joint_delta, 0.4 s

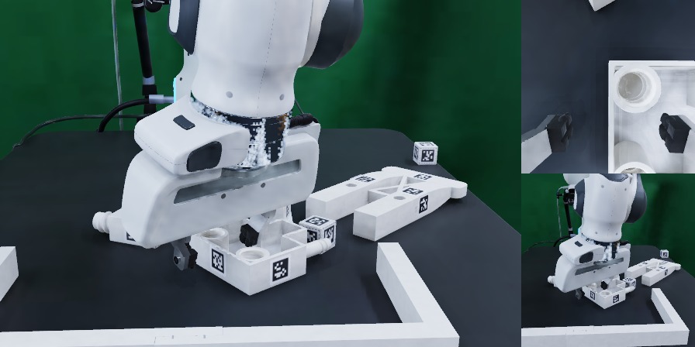R joints 3 34 -3 -124 -12 145 20, 505 -12 34, -22 -14 -96, -57 82 1, 64. Camera 1068 -26 277, -95 9 -29, 9 100 0

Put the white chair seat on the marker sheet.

R497516500513501513503459
